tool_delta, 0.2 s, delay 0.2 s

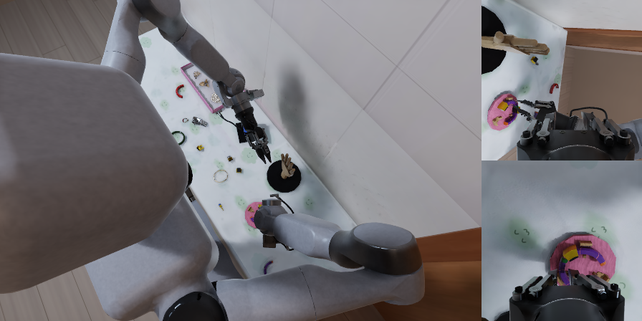R 104 1072 200, 5 97 24, -100 4 3, 16. L 92 853 349, 43 41 -80, 35 -90 -27, 39. Camera 1105, 0 93 38, 100 0 0

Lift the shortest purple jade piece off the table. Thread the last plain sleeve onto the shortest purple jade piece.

R499500482500500500499 L500500500500500500501
